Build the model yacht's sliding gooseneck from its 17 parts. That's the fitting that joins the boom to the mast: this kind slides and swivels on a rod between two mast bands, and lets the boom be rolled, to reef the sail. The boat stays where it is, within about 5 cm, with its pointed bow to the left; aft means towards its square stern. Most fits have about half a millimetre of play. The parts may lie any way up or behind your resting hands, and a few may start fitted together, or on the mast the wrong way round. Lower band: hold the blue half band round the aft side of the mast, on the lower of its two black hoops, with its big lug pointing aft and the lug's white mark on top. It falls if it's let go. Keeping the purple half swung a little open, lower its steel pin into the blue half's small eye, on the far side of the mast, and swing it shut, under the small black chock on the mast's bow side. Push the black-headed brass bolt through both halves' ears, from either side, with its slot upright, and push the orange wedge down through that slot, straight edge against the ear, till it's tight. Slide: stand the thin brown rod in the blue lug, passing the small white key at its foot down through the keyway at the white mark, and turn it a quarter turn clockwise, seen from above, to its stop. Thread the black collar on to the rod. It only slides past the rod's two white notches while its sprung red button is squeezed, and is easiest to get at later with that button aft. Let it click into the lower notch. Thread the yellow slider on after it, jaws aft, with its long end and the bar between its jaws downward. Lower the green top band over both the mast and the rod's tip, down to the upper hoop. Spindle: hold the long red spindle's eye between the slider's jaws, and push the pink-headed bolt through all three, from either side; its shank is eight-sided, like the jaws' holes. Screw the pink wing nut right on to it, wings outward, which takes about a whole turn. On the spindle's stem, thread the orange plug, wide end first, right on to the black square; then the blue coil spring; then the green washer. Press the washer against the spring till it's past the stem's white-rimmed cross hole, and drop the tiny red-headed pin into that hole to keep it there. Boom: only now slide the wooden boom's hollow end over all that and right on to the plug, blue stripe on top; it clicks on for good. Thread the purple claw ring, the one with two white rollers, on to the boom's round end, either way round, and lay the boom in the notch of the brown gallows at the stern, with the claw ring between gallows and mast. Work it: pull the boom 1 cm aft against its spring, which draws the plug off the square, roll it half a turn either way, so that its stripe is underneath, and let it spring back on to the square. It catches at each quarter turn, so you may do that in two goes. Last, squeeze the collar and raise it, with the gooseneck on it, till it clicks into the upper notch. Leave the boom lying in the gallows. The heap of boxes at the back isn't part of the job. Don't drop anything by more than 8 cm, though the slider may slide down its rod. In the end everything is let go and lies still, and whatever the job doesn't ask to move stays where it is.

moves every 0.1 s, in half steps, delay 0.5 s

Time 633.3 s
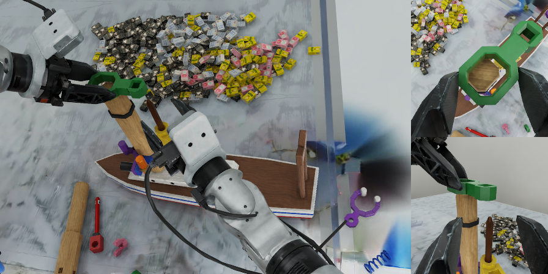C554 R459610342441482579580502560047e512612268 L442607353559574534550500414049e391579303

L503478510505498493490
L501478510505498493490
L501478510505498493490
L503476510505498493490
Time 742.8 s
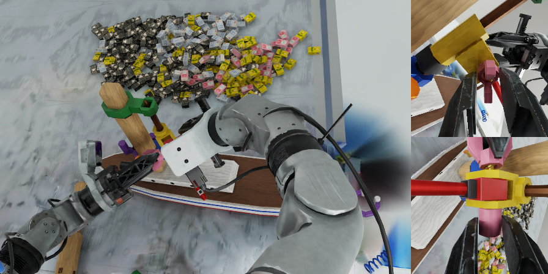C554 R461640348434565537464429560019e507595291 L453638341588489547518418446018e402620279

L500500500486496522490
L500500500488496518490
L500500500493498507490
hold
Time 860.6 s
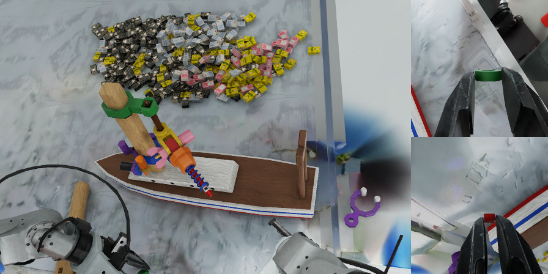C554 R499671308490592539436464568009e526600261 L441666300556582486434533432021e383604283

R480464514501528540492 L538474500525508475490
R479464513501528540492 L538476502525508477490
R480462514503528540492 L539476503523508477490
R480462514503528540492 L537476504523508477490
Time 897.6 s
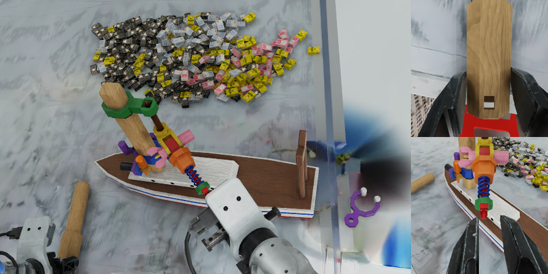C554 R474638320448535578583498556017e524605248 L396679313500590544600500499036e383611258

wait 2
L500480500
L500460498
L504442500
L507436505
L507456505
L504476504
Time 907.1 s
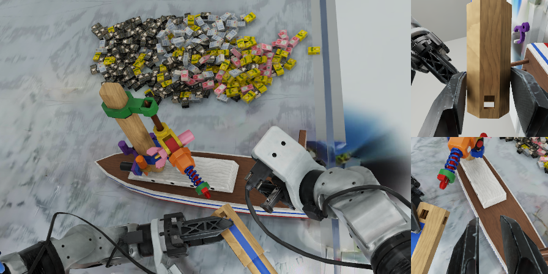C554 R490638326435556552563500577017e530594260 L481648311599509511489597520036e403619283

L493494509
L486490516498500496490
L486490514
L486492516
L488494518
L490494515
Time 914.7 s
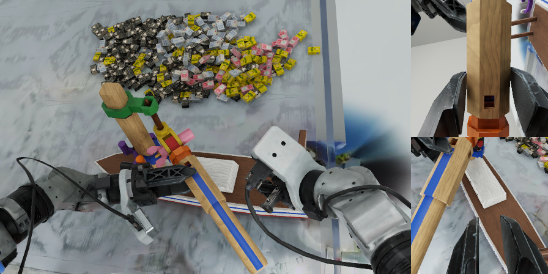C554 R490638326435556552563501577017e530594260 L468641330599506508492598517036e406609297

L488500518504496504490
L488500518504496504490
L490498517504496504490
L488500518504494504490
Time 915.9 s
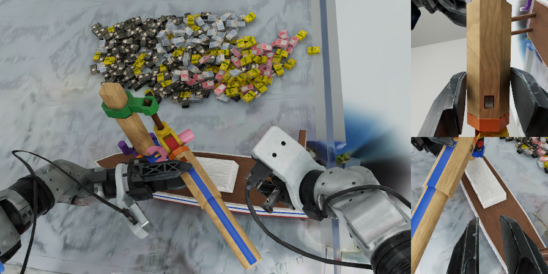C554 R490638326435556552563501577017e530594260 L467641332600506507493598517036e408608299

L490500515504494504490
L493500511506494503490
L493502511504494504490
L495502507504494502490
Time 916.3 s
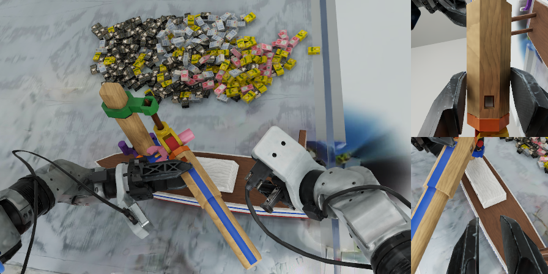C554 R490638326435556552563501577017e530594260 L467641332600506507492598517036e408608299

L498502504
L498502502
L500502500
L502502498
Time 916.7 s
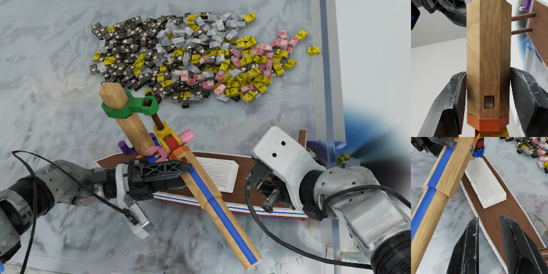C554 R490638326435556552563501577017e530594260 L467641332599507507492598518036e407608299

L502502496
L503504494
L505504491
L505504491
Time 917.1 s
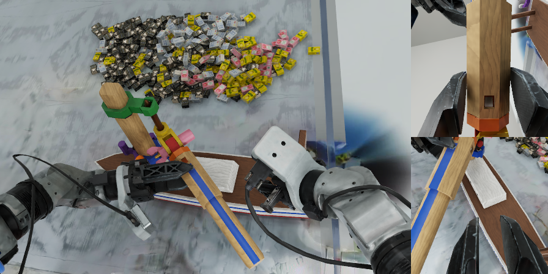C554 R490638326435556552563501577017e530594260 L467641332599507509492598519036e406608298

L505504491
L503502494
L503502494
L501502494
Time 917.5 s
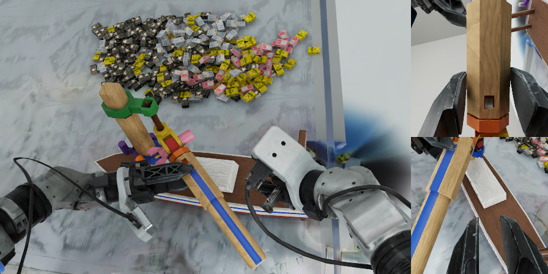C554 R490638326435556552563501577017e530594260 L468641332599507511491598520036e405609297

L501504494
L501504494
L501504494
L501504494
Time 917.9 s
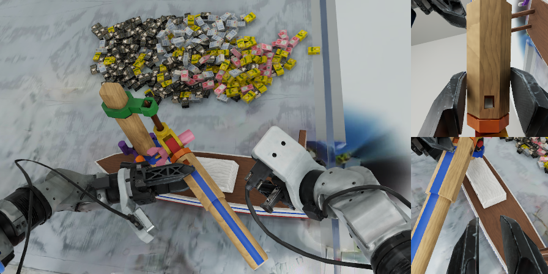C554 R490638326435556552563501577017e530594260 L468641332599507511491597520036e405609297

L502504496
L501504494
L502504496
L502502496
L502504496
L502504496
L502504496
L502504496
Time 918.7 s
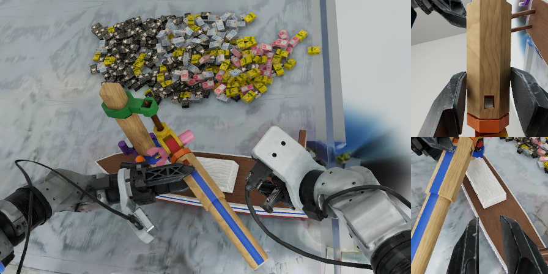C554 R490638326435556552563501577017e530594260 L468641331599507511491598520036e405609297

L501504494
L502502496
L502502496
L502504496
L502502496
L502502496
L502502496
L502502496
L502502496
R521500487500500500540 L502502496
R539500473502500500540 L500502496
R554498465502500500540
R557496467504500500522
R555496467504500498510
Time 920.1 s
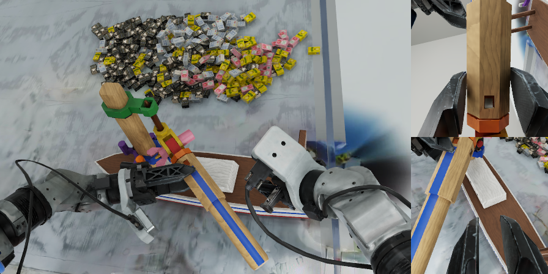C554 R490638326435556552563501577017e530593260 L468641331599507511491598520036e405609296

R555498467504498496500
R545506469504490483500
R539516469503482471500
R532524468502476462500
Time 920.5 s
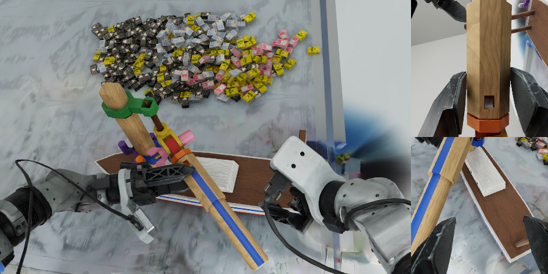C554 R496639321436556552563500578064e531591256 L468641331599507511491598520036e405609296

R530530466499476460500
R527530469501474458500
R523528471501474458500
R519528476501474458500
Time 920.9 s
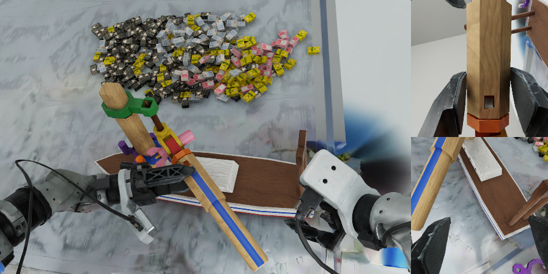C554 R504639316437559551560495580070e533588252 L468641331599507511491598520036e405610296

R520526480501474460500
R520528484499476458500
R520528486499476458500
R521528487499476458500
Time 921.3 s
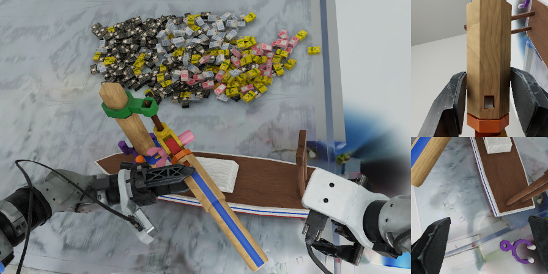C554 R509643311446572543545482587070e533584252 L468641331599507511491598520036e405610296

R521528489499476456500
R521528493499476456500
R522528495501474456500
R522530497499474458500
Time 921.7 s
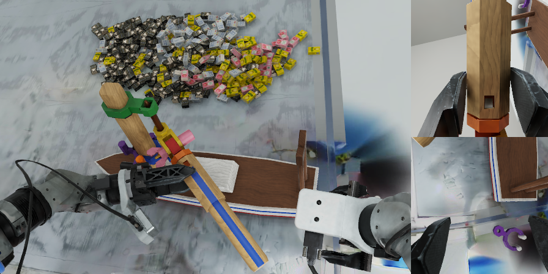C554 R512647308458583537525472593070e534582253 L468641331599507511491598520036e405610296

R522528499499474456500
R521528504501476456500
R523528505501476456500
R523530511501476456500
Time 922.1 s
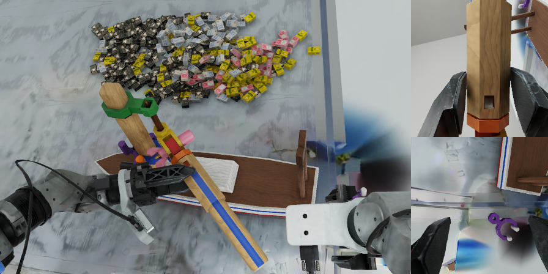C554 R515650308474591533504467594070e534582255 L468641331599507511491598520036e405610296

R526528515501476456500
R528530517501476454500
R532530518501476454500
R531532523501476454500
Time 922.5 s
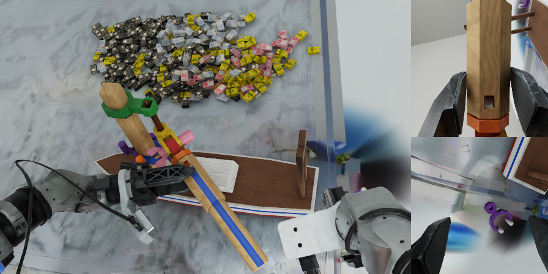C554 R517655309492595531482468593070e533585258 L468641331599507511491598520036e405610296

R535532524501476454500
R535532526501476456500
R535530524499478460500
R530524519498482468500
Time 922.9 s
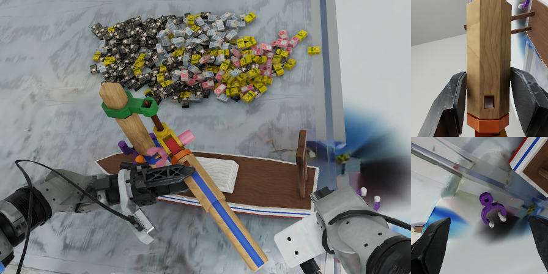C554 R519659313510594533461473588070e531590263 L468641331599507511491598520036e405610296

R526520513499486474500
R522516512499488478500
R515514510500490482500
R515510510500492486500
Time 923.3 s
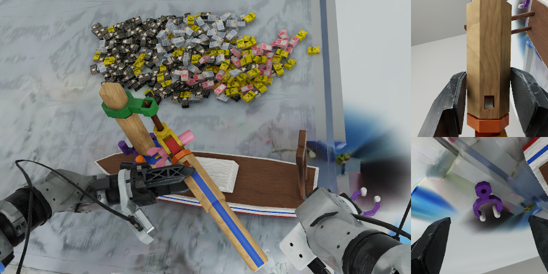C554 R523664318527589537443484581070e527595268 L468641331599507511491598520036e405610296

R513510509501492488500
R511508509501492488500
R511508507499492488500
R511506507499492488500
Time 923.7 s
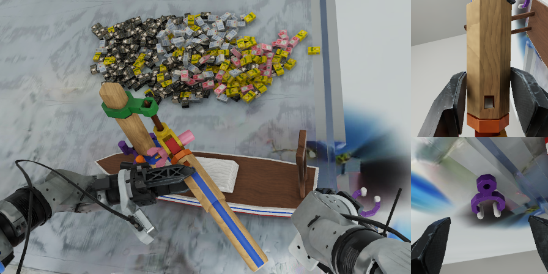C554 R526667321535585539436492576070e524598271 L468641331599507511491598520036e405610296

R509506505499494490500
R506504503499496494500
R506502501
R504500500
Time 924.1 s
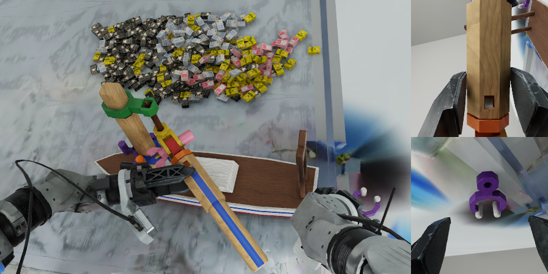C554 R528669323539583541433495574070e523599273 L468641331599507511491598520036e405610296

R504500500
R504500500
hold
R504500500
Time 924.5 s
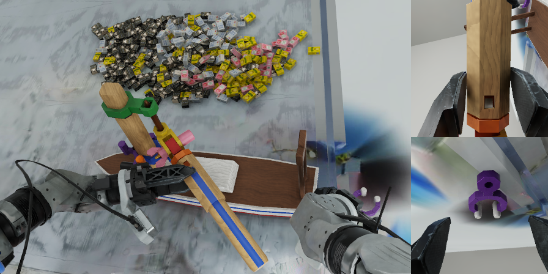C554 R528670324540582541431497573070e522600274 L468641331599507511491598520036e405610296

hold
R504500500
hold
hold
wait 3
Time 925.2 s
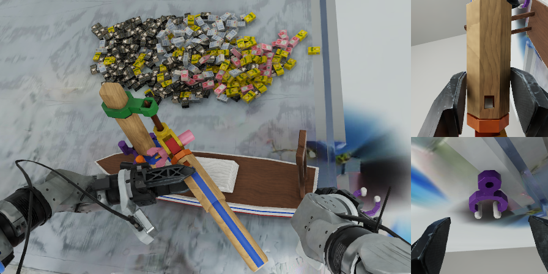C554 R529670324541582541431498572070e522600274 L468641331599507511491598520036e405610296

R502502504
R503506506
R505510505
R502512504
R500512504
R502512504500500502500
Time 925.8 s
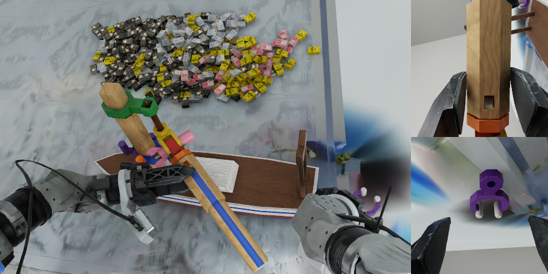C554 R529670324541581542430498572070e522600274 L468641331599507511491598520036e405610296

R500514504
R502512502
R502512502
R502510502
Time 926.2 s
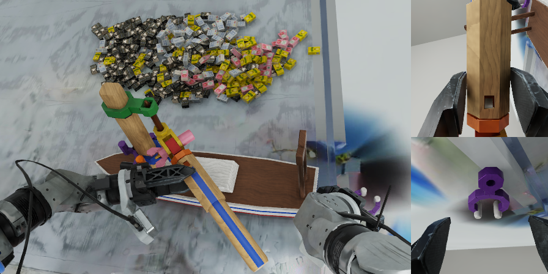C554 R530671325541581542430499571070e521600275 L468641331599507511491598520036e405610296

R500512504
R502512504
R502512504
R504512502
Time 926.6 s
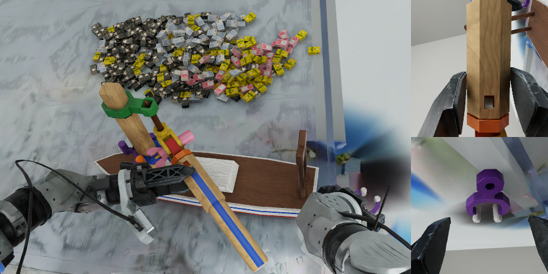C554 R531672326541580543430498571070e519601275 L468641331599507511491598520036e405610296

R504514502
R504514502
R504512504
R502508502
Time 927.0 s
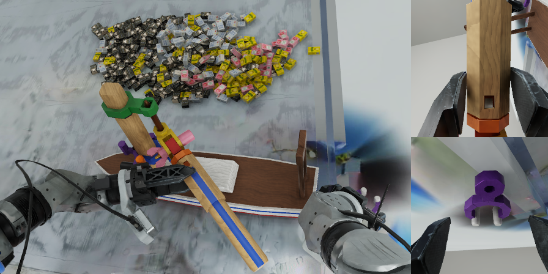C554 R531674327541581543430498571070e518602276 L468641331599507511491598520036e405610296

R502510502
R502512500
R502514502
R506512501
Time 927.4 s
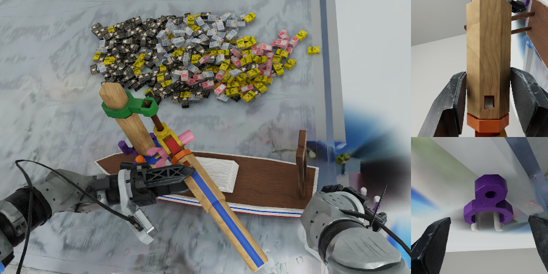C554 R532675328541581543430498571070e516603277 L468641331599507511491598520036e405610296

R504508502
R504504498
R500504498
R498502498
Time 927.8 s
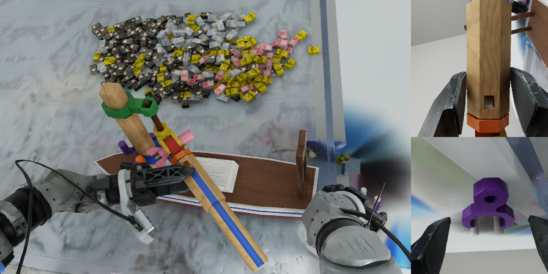C554 R533677329541581543430497571070e514604278 L468641331599507511491598520036e405610296

hold
hold
hold
R498502498
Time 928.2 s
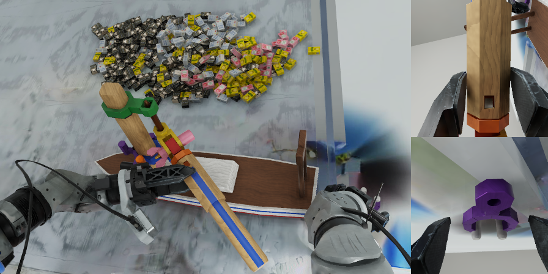C554 R533678329541581543430498571070e513605279 L468641331599507511491598520036e405610296

hold
hold
R498502500500498500460
R498502500500498500460
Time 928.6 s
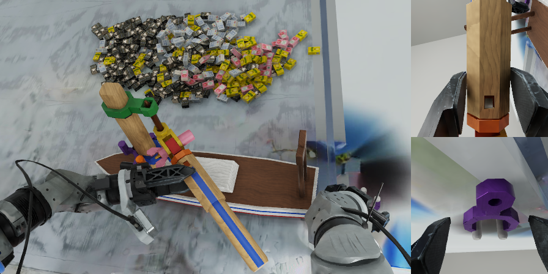C554 R534678329541581543430498571070e513605279 L468641331599507511491598520036e405610296

R500502500500500500460
R498502500500500500460
R498502500500500500460
R498502498500500500460
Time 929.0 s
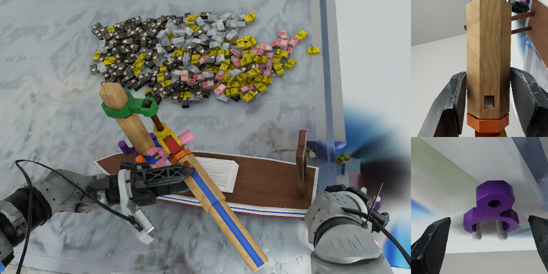C554 R534678329541581543430498571064e513605279 L468641331599507511491598520036e405610296

hold
hold
hold
hold
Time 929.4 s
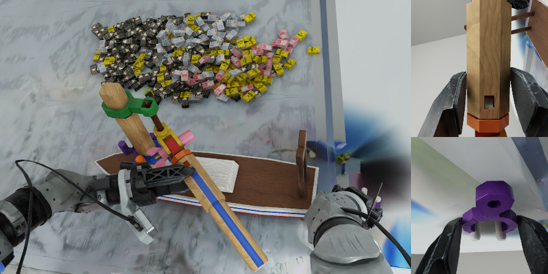C554 R533678329541581543430498571047e513605279 L468641331599507511491598520036e405610296

R498478496502500502490 L503496506496496498490
R495454495504498504490 L505494511491490495490
R484440484516498514490 L506490515487486491490
R463444476525496527490 L504488520489484489490
R453448473534496536490 L504488520489482491490
R452444482539494538490 L506486519489482489490
R456444485541496537490 L506486519489480489490
R462446484540496536490 L504486520491480489490
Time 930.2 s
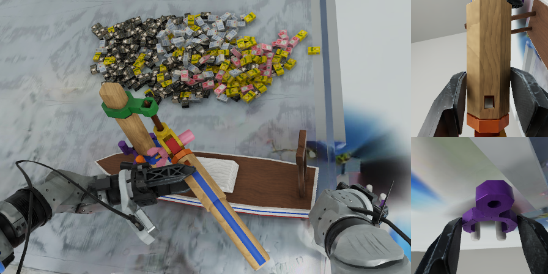C554 R535673328541580544430496571047e518602276 L469641331599506513492598516036e405610296

R464450482539498538490 L502490518495486493490
R466452482538498536490 L500492514498492496490
R467454480538498536490 L497494512
R469456479540496536490 L497494512
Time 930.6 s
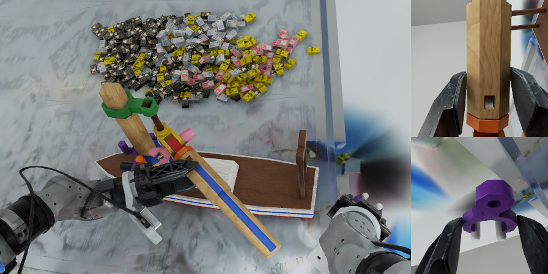C554 R530666321525578558431473567047e528596265 L470640332598502520496600508036e405612294

R471458477540496536490 L497496510
R473460477538498534490 L497496510
R471464475536498534490 L497496510
R471464475536498534490 L497496510
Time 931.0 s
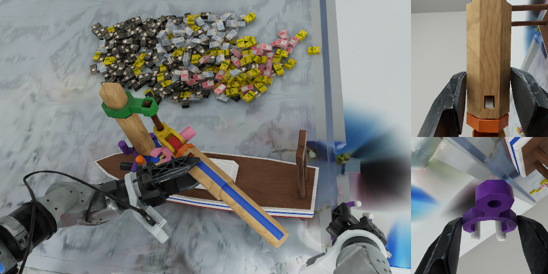C554 R524659316509568572439446558047e531592255 L471639333597500525499600504036e405613293

R469468475536498536490 L497496510
R468470471536496536490 L497496510
R468472471534496534490 L497496508
R468472470534498534490 L499496506
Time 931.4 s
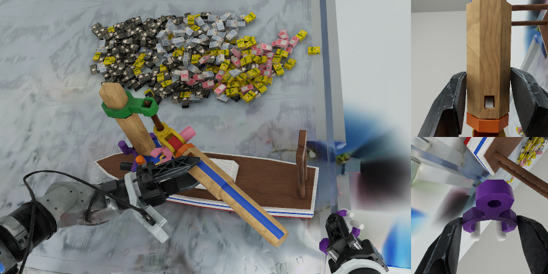C554 R519654311495552585452424544047e531592248 L471639333597500525499600504036e405613293

R468474471530498533490 L498496504
R473478473526498529490 L498496504
R477480479521498524490 L498496504
R480486480516498520490 L498498504
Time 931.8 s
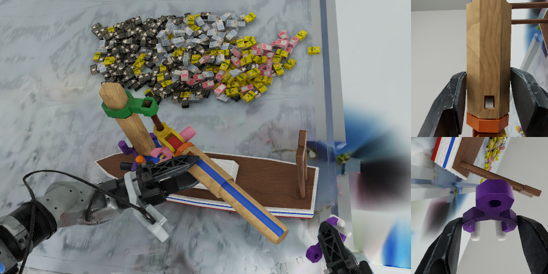C554 R514649307486530594469408524047e530594244 L471639334596499526500600503036e405613293

R484488484512500517490 L498496504
R486492486510500513490 L498498504
R488494485507500511490 L498498504
R490496485505500511490 L498498504
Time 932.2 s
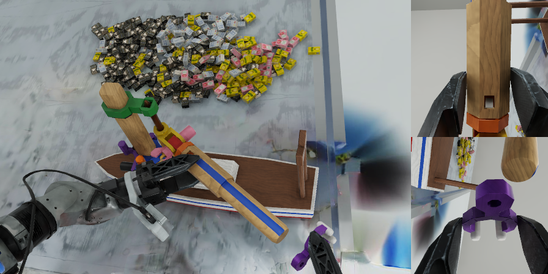C554 R508644303480509598486401506047e527597241 L471639334596500527499600503036e405613293

R490496485503500510490 L498498502
R488496487503500510490 L498498502
R488496487505500509490 L498498502
R491498489503500508490 L498498502
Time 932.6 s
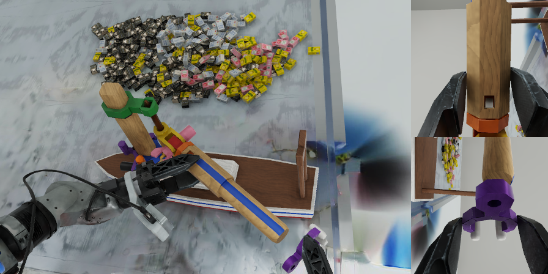C554 R505641302480499598494400497047e526600240 L471639334596499527500600503036e405613293

R495502489 L498498502
R497504488 L498498502
R499504490 L498498502
R499504490
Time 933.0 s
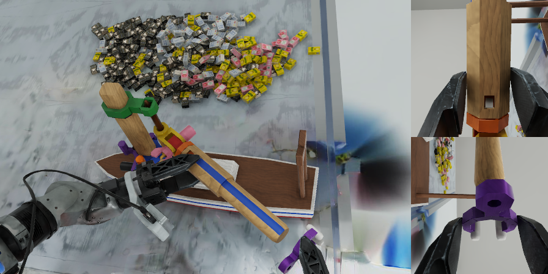C554 R504640301480494598498400493047e525600240 L471639334596499527500600503036e405613293

R497504490
R497504490
R497504490
R497504488
R497504488
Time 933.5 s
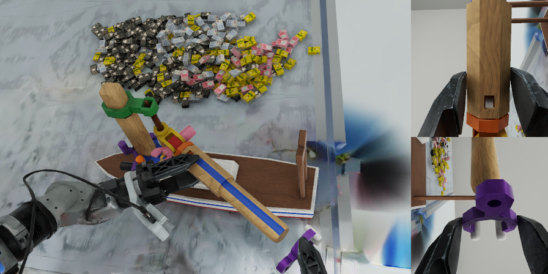C554 R504640301480492598499400492047e525601240 L471639334596499527500600503036e405613293

R497502490
R497502490
R497502490
R497502490
R497502490
R497502490
R497500494
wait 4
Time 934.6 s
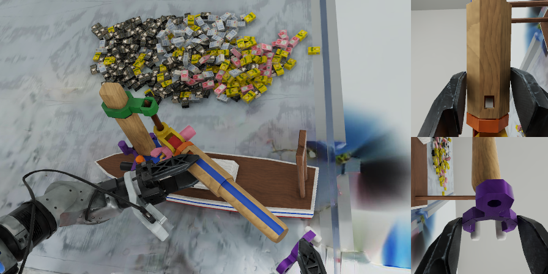C554 R504640301480492598500400492047e524601239 L471639334596500527499600503036e405613293

R492502501498498500490
R486504502
R484504502500496498490
R484502502
R487502506
R487500510
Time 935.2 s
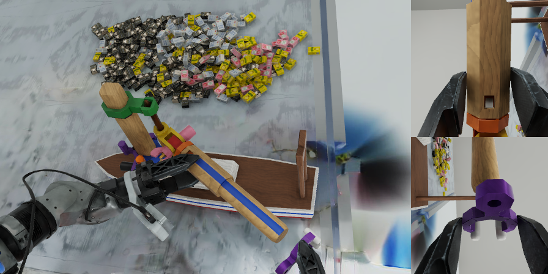C554 R503640300480492598500400492047e524601239 L471639334596500527500600503036e405613293

R487498512
R489498511
R493498509
R495498505
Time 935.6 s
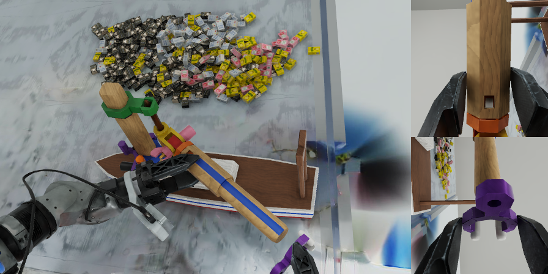C554 R501641300479494598501400494047e524602239 L471639334596499527500600503036e405613293

R496498502
R496498502
R496500502
R496500502
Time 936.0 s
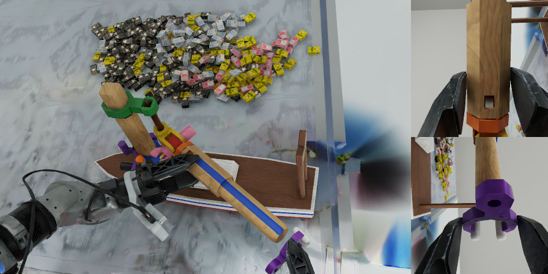C554 R500641301479494597500400494047e524602239 L471639334596499527500600503036e405613293

R496498502
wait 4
R496498504
R497496506
R493498507
R491498509
R491500509
R491498509
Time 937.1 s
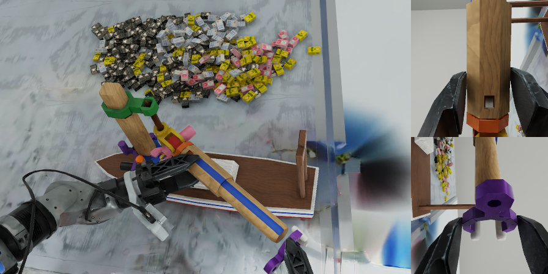C554 R499641302478493597500400493047e524602240 L471639334596499527500600503036e405613293

R491498509
R491498509
R491500509
R491500509
